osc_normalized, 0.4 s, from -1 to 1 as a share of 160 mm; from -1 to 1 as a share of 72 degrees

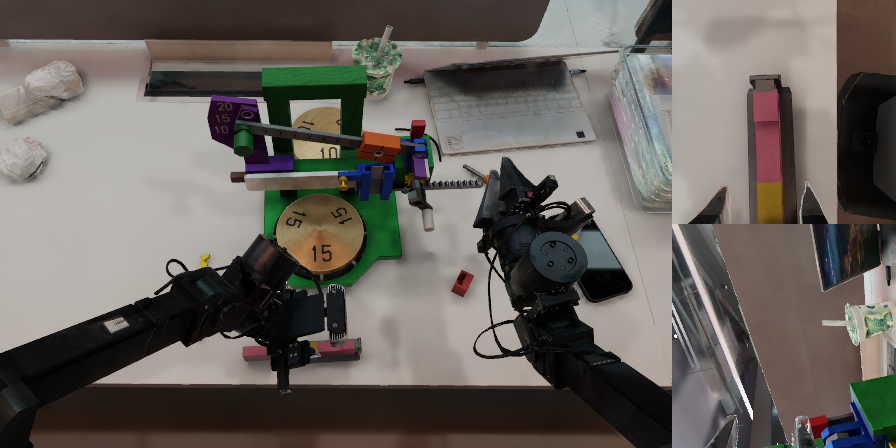R 461 -183 238, 99 16 -3, -7 26 -96, 27. L 254 49 67, 8 -50 -86, -99 -16 0, 32. Camera 17 -5 862, 48 4 -88, 11 -99 1

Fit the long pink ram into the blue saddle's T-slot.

[0.000, 0.000, 0.000, 0.000, 0.000, 0.000, 0.41, 0.009, -0.086, -0.183, 0.006, 0.007, -0.003, 0.31]
